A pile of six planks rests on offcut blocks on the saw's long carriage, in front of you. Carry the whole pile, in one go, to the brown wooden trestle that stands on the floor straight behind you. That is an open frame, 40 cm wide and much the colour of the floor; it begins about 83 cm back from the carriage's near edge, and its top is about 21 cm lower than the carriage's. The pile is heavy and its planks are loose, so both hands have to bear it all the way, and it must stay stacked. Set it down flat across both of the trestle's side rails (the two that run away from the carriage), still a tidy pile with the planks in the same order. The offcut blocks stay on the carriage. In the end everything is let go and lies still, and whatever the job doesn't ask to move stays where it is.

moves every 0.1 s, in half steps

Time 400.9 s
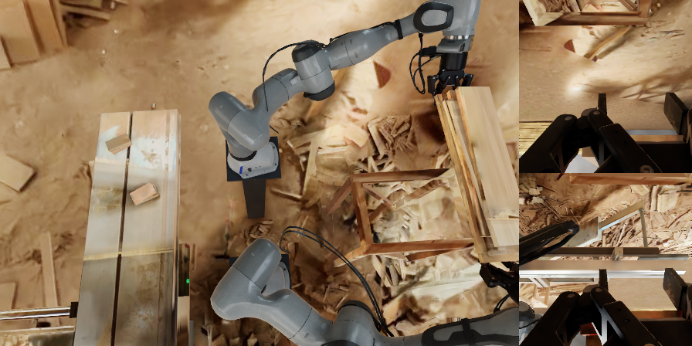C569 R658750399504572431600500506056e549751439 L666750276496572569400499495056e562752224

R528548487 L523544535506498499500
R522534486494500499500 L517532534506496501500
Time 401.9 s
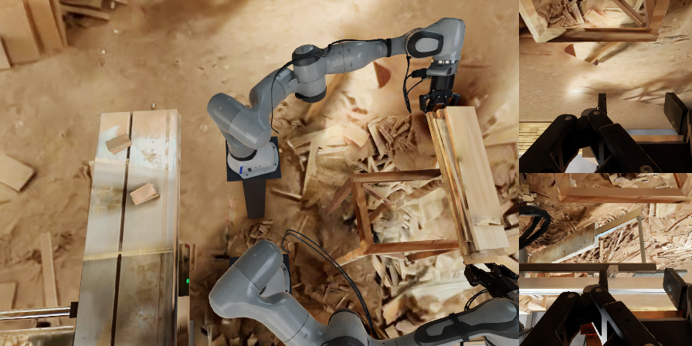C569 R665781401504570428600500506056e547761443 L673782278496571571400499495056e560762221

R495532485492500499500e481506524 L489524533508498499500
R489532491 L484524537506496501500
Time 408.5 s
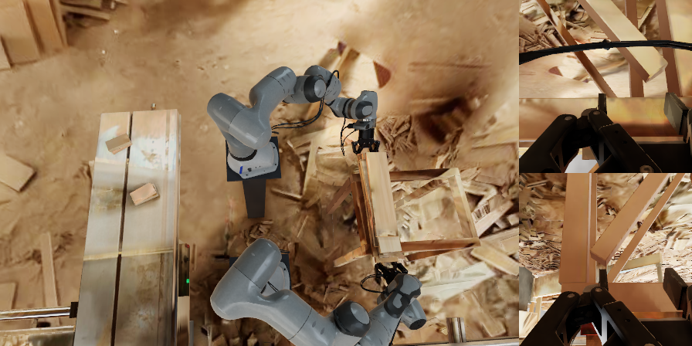C569 R636902413504565424600501506056e542784442 L644902293495566575400499494056e559780225

R508494505 L504500502
R505498511500498500500 L500500496500500500500
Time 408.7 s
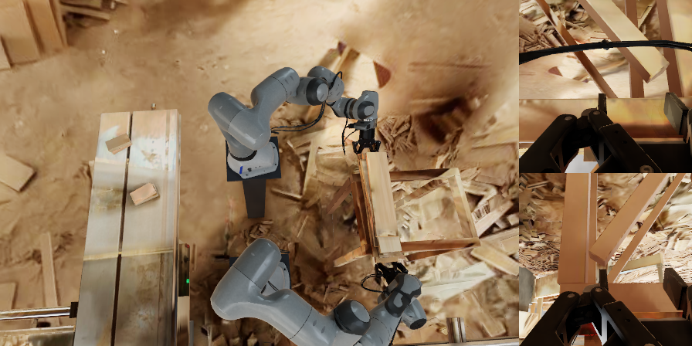C569 R637902413504565424600501505056e544784440 L644902293495565575400499495056e560780226

R503500514 L501502490e511484513
R501500512 L501502492e513482513
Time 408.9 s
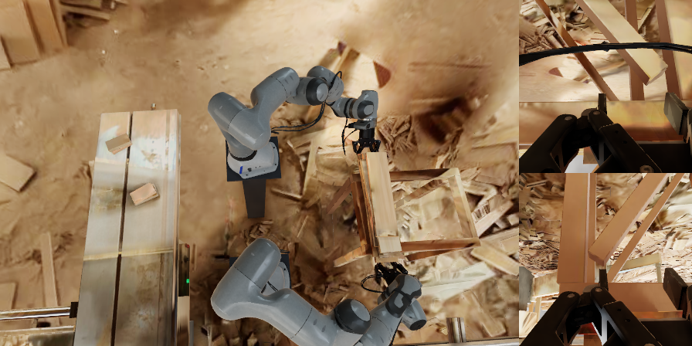C569 R637902414504565424600501506056e544784440 L644902291496566575400499495056e560780227

R501500508e506494497
R501500506e506492497
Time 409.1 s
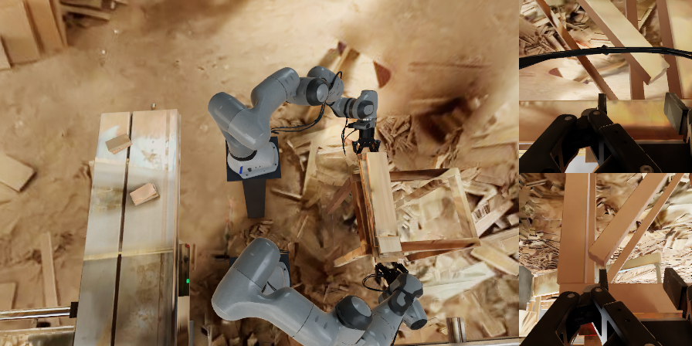C569 R637902414504565424600501506056e544784440 L645902292495566575400499495056e561779228

R501500508
R501498508
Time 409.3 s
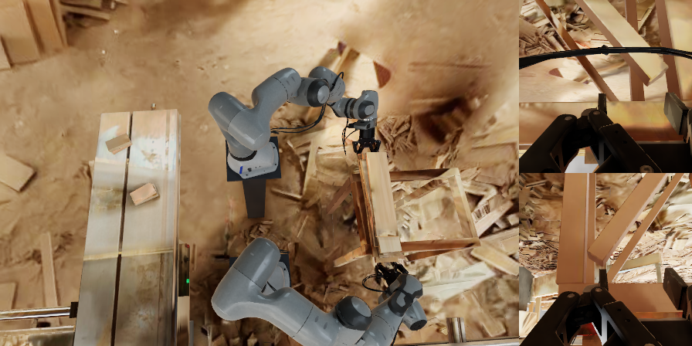C569 R637902414504565424600501506056e545783439 L644902291495566575400499495056e561779228

R499500510
R499498508
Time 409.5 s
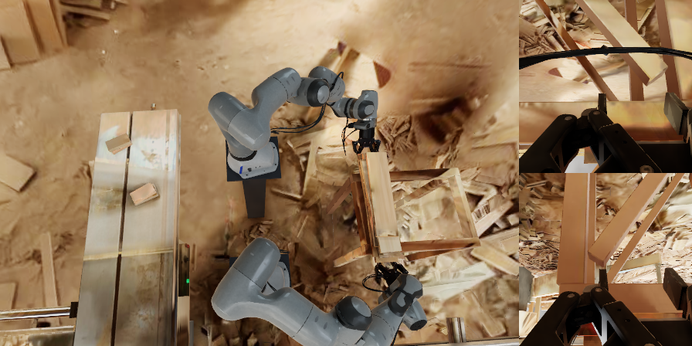C569 R637902414504565424600501506056e545783439 L644902291495566575400499494056e561779228

R501498506
R501498506
R501498506
R501498508
R501498508
R499500506
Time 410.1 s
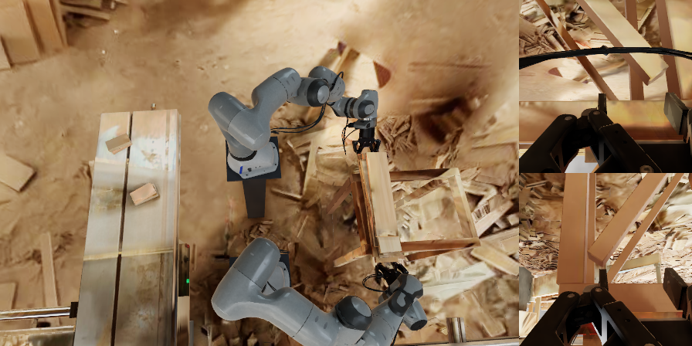C569 R637902415504565424600501506056e545783439 L645902292495566575400499494056e561779228

hold
hold
R500500504
R500500504
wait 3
R500502518508500499500 L502502484494500499500
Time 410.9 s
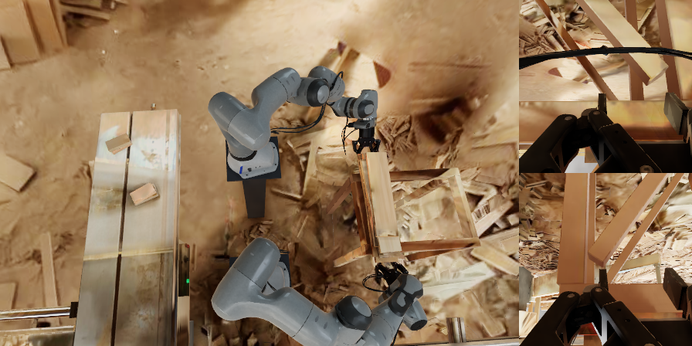C569 R637902415505565424600500506056e544783440 L645902291495566575400499494056e561778228

R498506534514500499500 L501506468488500499500
R496498542518500502500 L502500458482500498500
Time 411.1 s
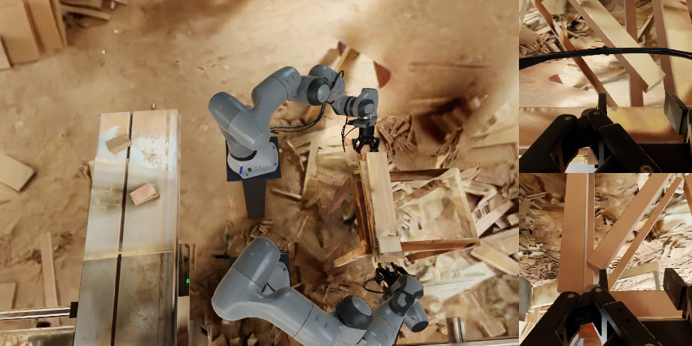C569 R637902419505569428600500506056e545781441 L645903287496570571400500494056e562776227

R494490542518500504500 L500492462480500498500
R497472532520500502500 L499472470480500500500
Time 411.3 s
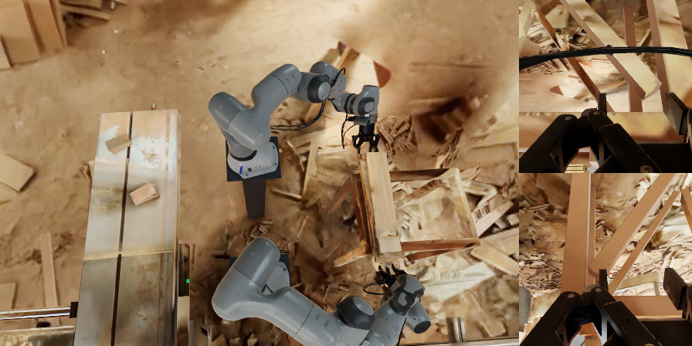C569 R637901424504574433600500506056e545776442 L645901283496575566400500494056e562771227

R496458524520500502500 L498458478480500500500e510424499
R495432512516500502532 L497432486484500500531e505410494
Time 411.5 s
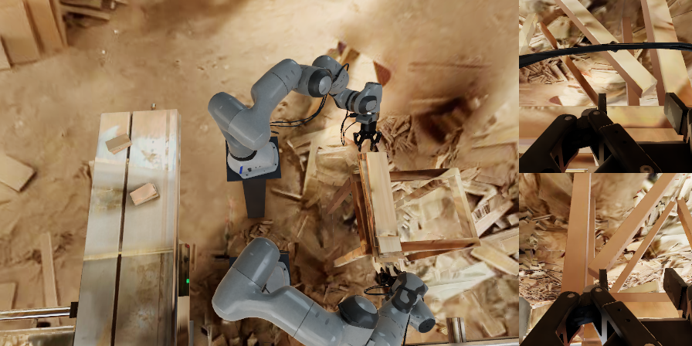C569 R637896426504578438600500506057e545768444 L646896281496579561400500494057e563763227

R493416509512500501532 L497418494488502499531
R493406505508500501529 L494406497492500499529
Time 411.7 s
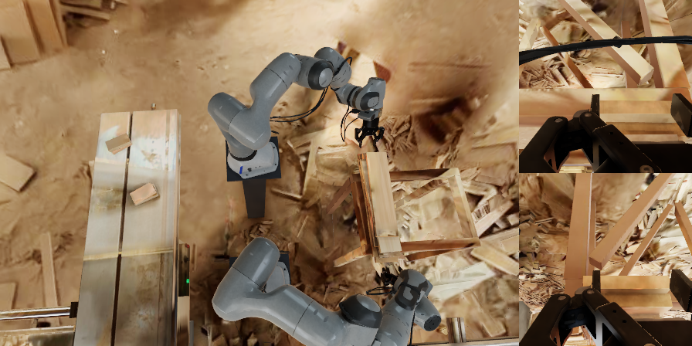C569 R637886427504580441600500506071e544758446 L646887280496581558400500494072e563754226

R494404501506500501520e473418525 L494406497494500499520
R496446498504500500512e478460520 L496444502498500500512
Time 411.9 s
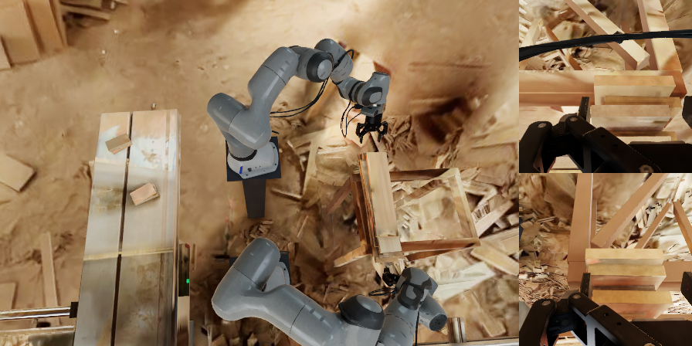C569 R637877427503582442600500506086e542751448 L646877280496583556400500494086e562746225

R496486502 L496486502e493492487
R498512498 L496514502
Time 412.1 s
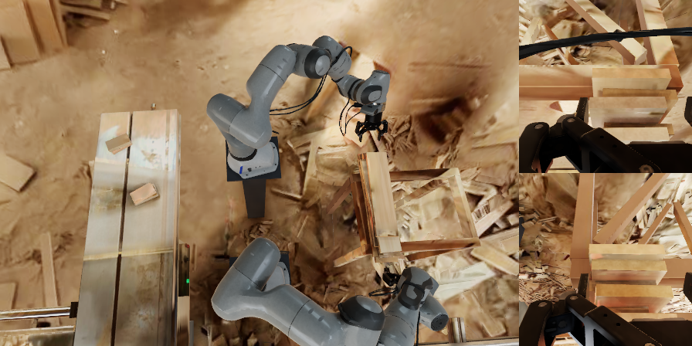C569 R636877427503582442600500506087e541750449 L645877280496582556400500494088e561745225

R504506496 L500506500
R504496502 L504494502
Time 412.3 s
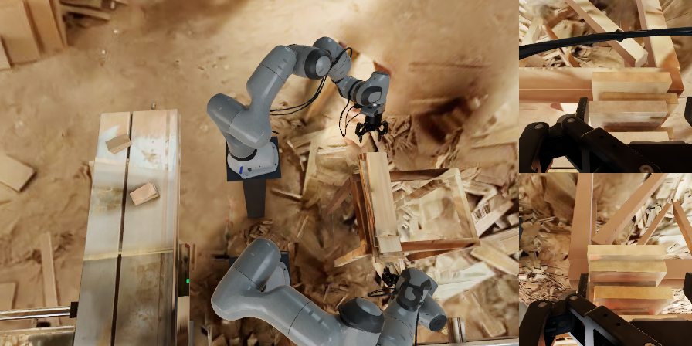C569 R636877426504582443600500506087e541750449 L645877280497582557400500494088e561746224

R502498504 L502496502
hold
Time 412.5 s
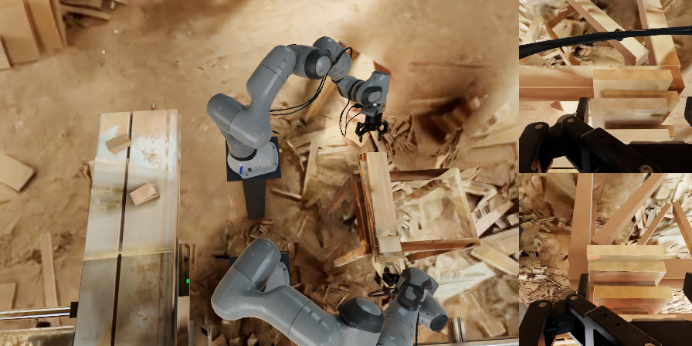C569 R636877427504582443600500506087e541750449 L645877280496582557400500494088e561745224

hold
hold
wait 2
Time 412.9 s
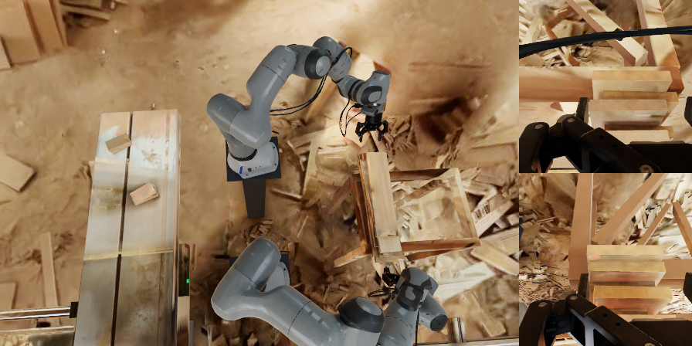C569 R636877427503582443600500506087e541750449 L645877280496582557400500494088e561746224

hold
hold
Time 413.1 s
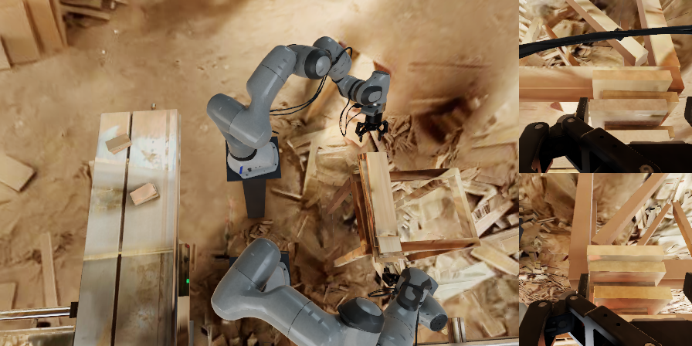C569 R636877427503582443600500506087e541750449 L645877280496582557400500494088e561746224

hold
hold
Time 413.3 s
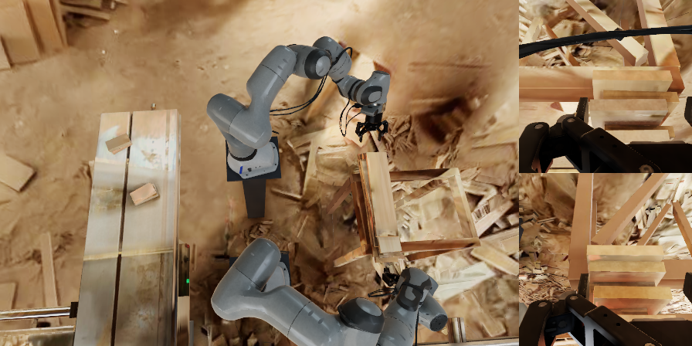C569 R636877427503582443600500506087e541750449 L645877280496582557400500494088e561746224

hold
hold
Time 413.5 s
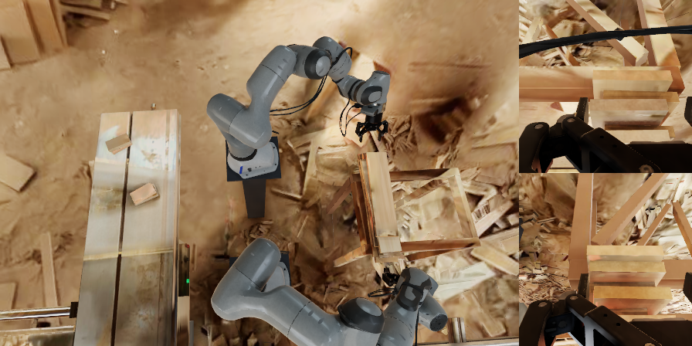C569 R636877427503582443600500506087e541750449 L645877280496582557400500494088e561746224

hold
hold
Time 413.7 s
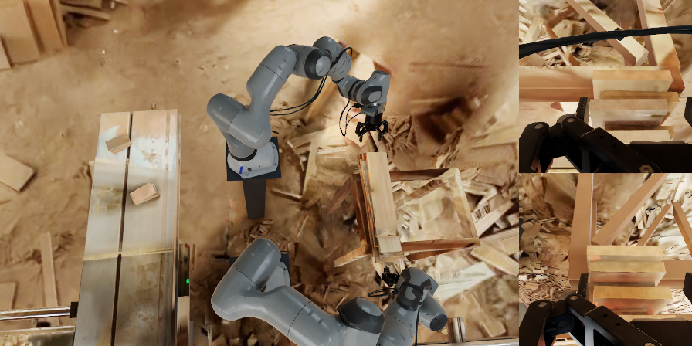C569 R636877427503582443600500506087e541750449 L645877280496582557400500494088e561746224

hold
hold
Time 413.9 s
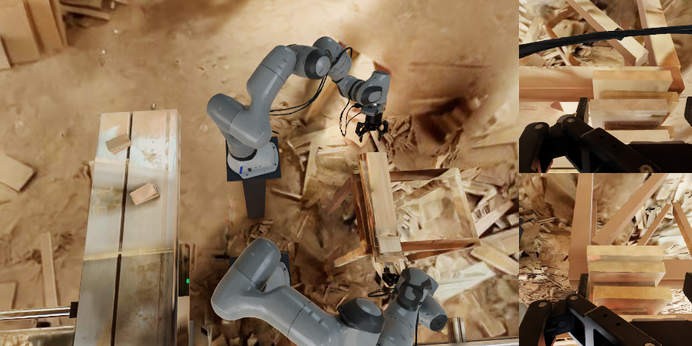C569 R636877427503582443600500506087e541750449 L645877280496582557400500494088e561746224

done
